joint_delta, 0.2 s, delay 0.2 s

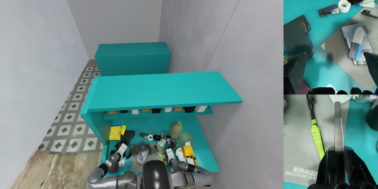R joints -9 -73 52 -37 82 14 -43, 186 -160 58, 54 13 -83, 20 -98 -3, 12. L joints -63 111 -94 -33 -74 -2 -11, 231 167 152, 52 -52 -68, -70 -71 1, 81. Camera -60 63 1131, 67 -4 -74, -6 -100 -1

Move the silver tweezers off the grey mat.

R559484507565440438567488 L500500500500500500500501
